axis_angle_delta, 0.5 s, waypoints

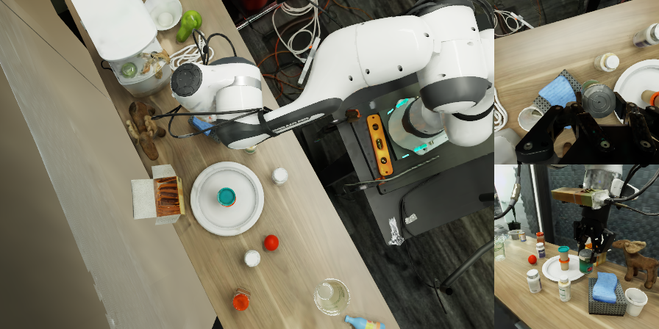R 555 -146 176, -18 6 -98, 13 99 4, 43. Camera 592 142 1321, -4 -14 -99, -95 32 0

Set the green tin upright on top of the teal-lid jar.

position: 5.2 14.4 2.4; rotation: -0.27 0.21 0.94 5.6; gripper: 0.3
